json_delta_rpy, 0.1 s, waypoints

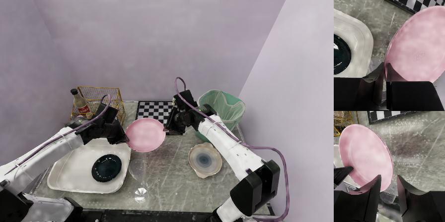R 329 -74 243, 49 38 -78, -7 -88 -47, 30. L 301 131 196, 55 -21 -81, 30 -85 42, 5. Camera -99 -64 803, 70 0 -71, 3 -100 2

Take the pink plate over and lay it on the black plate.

{"right": {"position": {"x": -22.7, "y": -39.1, "z": -11.6}, "rotation": {"roll": -2.3, "pitch": 2.1, "yaw": 0.7}}, "left": {"position": {"x": 4.2, "y": -0.2, "z": 11.6}, "rotation": {"roll": -2.3, "pitch": -1.6, "yaw": 0.0}, "grip": 0.00}}
